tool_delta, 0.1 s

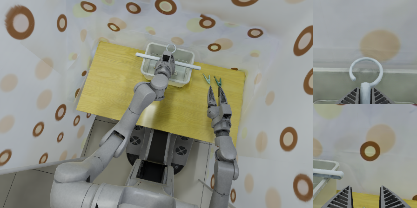R 299 870 285, 4 31 95, 100 0 -4, 39. L 69 913 498, 19 59 78, 97 -1 -23, 14. Camera 1087, 0 97 23, 100 0 0

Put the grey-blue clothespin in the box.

R500500500500500500502 L498501502500500500486
